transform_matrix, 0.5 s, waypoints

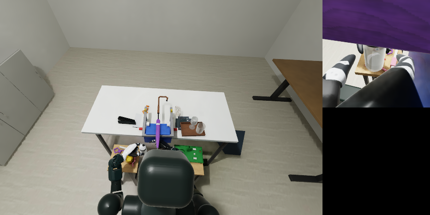R 408 101 80, -18 92 -35, 98 18 -4, 66, tips 11 55 190, 28 136 188, 7 87 132, -14 98 127, -34 112 121. L 393 159 45, 18 -92 -35, 97 22 -7, 52, tips 9 91 189, -1 146 196, 15 94 146, 37 102 140, 57 114 132. Camera -41 1 1134, 62 4 -78, 10 -99 2
right matrix: -0.022 0.983 -0.183 0.408 0.348 0.180 0.920 0.101 0.937 -0.044 -0.346 0.080; gripper: 0.066; thumb: 0.011 0.055 0.190; index: 0.028 0.136 0.188; middle: 0.007 0.087 0.132; ring: -0.014 0.098 0.127; little: -0.034 0.112 0.121
left matrix: -0.144 0.973 0.179 0.393 0.331 0.218 -0.918 0.159 -0.933 -0.073 -0.353 0.045; gripper: 0.052; thumb: 0.009 0.091 0.189; index: -0.001 0.146 0.196; middle: 0.015 0.094 0.146; ring: 0.037 0.102 0.140; little: 0.057 0.114 0.132

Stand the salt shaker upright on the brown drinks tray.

right matrix: -0.022 0.977 -0.211 0.404 0.340 0.206 0.918 0.119 0.940 -0.052 -0.336 0.080; gripper: 0.071; index: 0.028 0.135 0.188
left gripper: 0.036; thumb: 0.008 0.090 0.189
